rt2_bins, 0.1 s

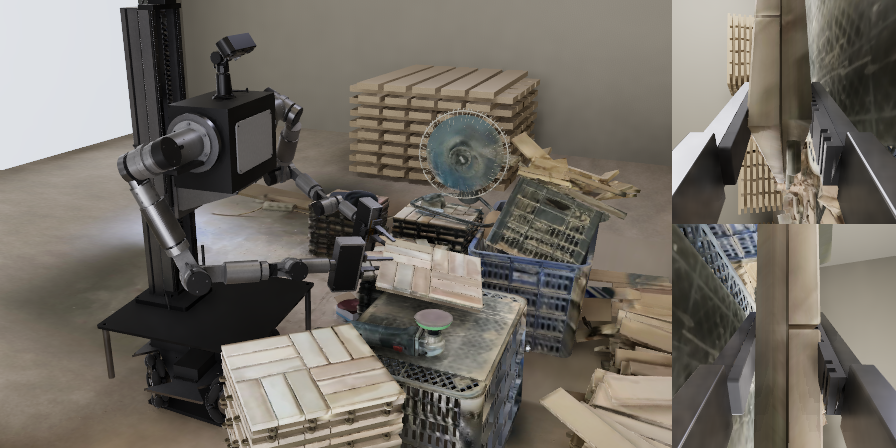R 456 108 122, 75 65 -12, 19 -4 98, 23. L 429 237 132, 79 -59 -17, -18 4 -98, 23. Camera 943 -1676 918, -32 88 -34, 94 34 0

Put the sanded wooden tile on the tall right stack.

0 125 116 141 128 127 122 255 128 116 140 128 127 123 255
